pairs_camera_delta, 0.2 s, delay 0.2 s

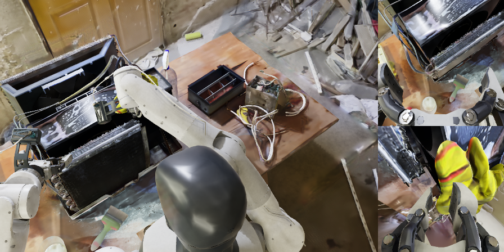R -189 -65 1207, -14 16 98, -29 -95 12, 26. L -405 87 1037, -2 -35 94, 100 -2 1, 126. Camera 1341, -1 -57 -82

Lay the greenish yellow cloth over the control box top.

R: position x=+5 y=+1 z=+7 rotation rx=+0.2 ry=+0.3 rz=+0.2 grip=+1
